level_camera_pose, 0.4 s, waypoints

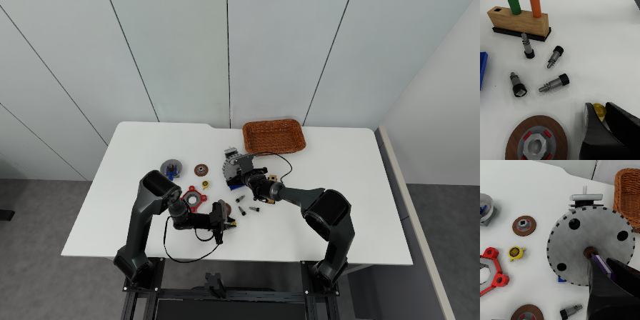R 22 881 486, -27 71 65, 93 1 37, 14. L -15 992 306, 80 58 12, 15 -1 -99, 17. Camera 1014, 1 85 52, 100 -2 0
R505720371473571565593501537014 L496748326580558512515499401017

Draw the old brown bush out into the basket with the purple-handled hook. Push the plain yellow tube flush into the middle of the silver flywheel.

R507716368474571566593500537000 L496748326580558512515499401000
